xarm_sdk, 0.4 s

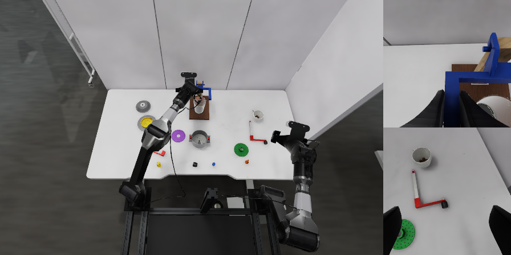R 237 -371 255, 68 -15 -71, -27 -96 -5, 89. L 551 67 172, 59 2 -80, 0 -100 -2, 14. Camera -151 46 1043, 47 0 -88, 2 -100 1
right.set_servo_cartesian([236.7, -370.7, 255.4, -175.8, -44.3, -18.3])
right.set_gripper_position(760)
left.set_servo_cartesian([550.8, 66.8, 172.0, -178.3, -36.5, -1.2])
left.set_gripper_position(120)

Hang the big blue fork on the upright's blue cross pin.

right.set_servo_cartesian([236.8, -370.6, 255.5, -175.8, -44.3, -18.3])
right.set_gripper_position(769)
left.set_servo_cartesian([552.4, 67.0, 175.3, -178.2, -35.8, -1.1])
left.set_gripper_position(0)
